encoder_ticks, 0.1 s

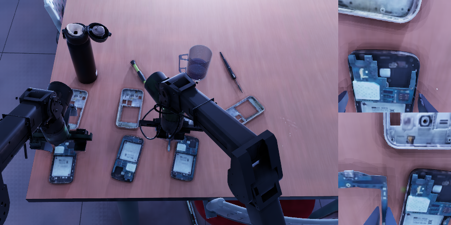R joints 28 134 117 -72 1 39, 404 -89 38, -1 -1 -100, -18 -98 1, 5. L joints -15 123 97 -62 -2 -8, 399 206 22, 0 2 -100, -10 -99 -2, 69. Camera 1 4 868, 51 -10 -86, -10 -99 6
2364,3572,3378,1231,2056,2486,5,1880,3450,3154,1337,2022,1956,69

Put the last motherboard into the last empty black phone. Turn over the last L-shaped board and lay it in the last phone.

2371,3498,3260,1339,2061,2438,0,1882,3435,3181,1297,2031,1948,69
